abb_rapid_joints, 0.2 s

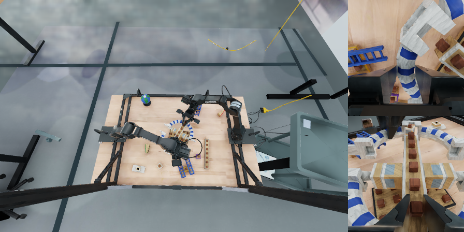R joints -29 120 83 -50 -60 -87, 62 -45 110, -74 44 -50, 51 86 0, 13. L joints -18 129 112 -64 -5 -26, -140 6 92, 3 -17 -99, 99 13 1, 27. Camera -290 22 1046, 41 1 -91, 2 -100 0
T_ROB_R: MoveAbsJ [-29.0,119.8,82.5,-49.8,-59.5,-86.7], vmax, fine, tool0;
T_ROB_R: g_MoveTo 13.3;
T_ROB_L: MoveAbsJ [-17.5,128.8,112.0,-64.3,-4.5,-26.0], vmax, fine, tool0;
T_ROB_L: g_MoveTo 27.1;

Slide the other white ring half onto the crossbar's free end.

T_ROB_R: g_MoveTo 0.0;
T_ROB_L: MoveAbsJ [-17.3,128.9,111.5,-63.1,-4.7,-26.0], vmax, fine, tool0;
T_ROB_L: g_MoveTo 0.0;
